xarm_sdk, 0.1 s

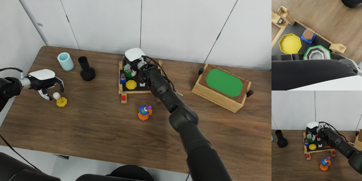R 590 100 52, -14 34 -93, 75 65 12, 58, tips -59 113 171, -56 191 167, -39 119 98, -57 126 97, -77 128 95. L 392 415 67, -37 -37 -85, 84 -52 -14, 49, tips 59 117 172, 54 188 164, 41 124 102, 57 127 101, 77 129 98. Camera 37 -9 846, 48 6 -88, 13 -99 0
right.set_servo_cartesian([589.5, 100.0, 52.4, 172.6, -20.4, 133.4])
right.set_gripper_position(523)
right.move_thumb(-59.5, 113.1, 171.5)
right.move_index(-55.9, 191.0, 166.8)
right.move_middle(-39.4, 119.3, 98.1)
right.move_ring(-56.6, 125.6, 97.3)
right.move_little(-76.6, 127.9, 94.6)
left.set_servo_cartesian([391.7, 414.7, 67.5, -170.8, 30.2, 62.8])
left.set_gripper_position(440)
left.move_thumb(59.4, 117.3, 172.0)
left.move_index(54.4, 188.3, 164.0)
left.move_middle(41.2, 124.1, 101.8)
left.move_ring(56.7, 126.6, 100.5)
left.move_little(77.2, 128.8, 98.1)

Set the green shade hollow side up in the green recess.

right.set_servo_cartesian([589.6, 98.9, 46.8, 172.5, -20.3, 133.4])
right.set_gripper_position(103)
right.move_thumb(-59.5, 112.9, 171.5)
right.move_index(-55.9, 190.9, 166.8)
left.set_servo_cartesian([391.8, 414.7, 67.4, -170.8, 30.1, 62.8])
left.set_gripper_position(418)
left.move_thumb(59.4, 117.1, 172.0)
